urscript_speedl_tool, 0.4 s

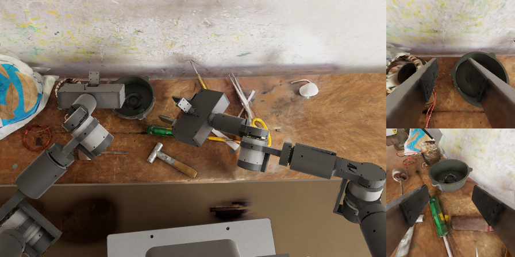R -65 1088 439, -73 55 41, 53 7 84, 64. L -264 1065 506, -1 77 64, 100 1 1, 38. Camera 1195, 0 94 33, 100 0 0

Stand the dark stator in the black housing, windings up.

speedl(in_tool([0.022, 0.038, -0.113, 0.15, 0.56, -0.18]), a=5) # right
rq_move(66) # right
speedl(in_tool([0.000, 0.000, 0.000, 0.00, 0.00, 0.00]), a=5) # left
rq_move(142) # left
